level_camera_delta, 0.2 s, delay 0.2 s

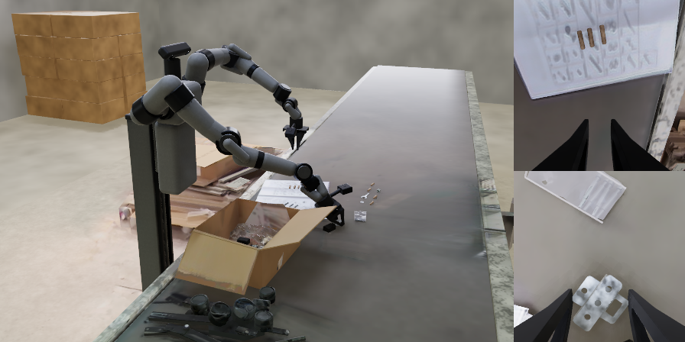R 303 823 1718, 54 82 21, 36 0 -93, 46. L 168 663 2119, 0 100 0, -95 0 32, 18. Camera 839, 0 34 94, 100 0 0

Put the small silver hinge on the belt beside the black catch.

R500501504500500500516 L500500500500500500501
